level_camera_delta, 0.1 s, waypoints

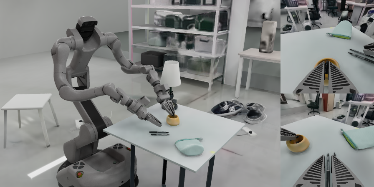R 125 778 1547, 79 61 1, 1 0 -100, 20. L 227 772 1702, 41 63 -66, -85 0 -53, 10. Base. Camera 845, 0 34 94, 100 0 0

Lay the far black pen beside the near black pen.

R501499500499499500503 L502507498499499501490 B499500500
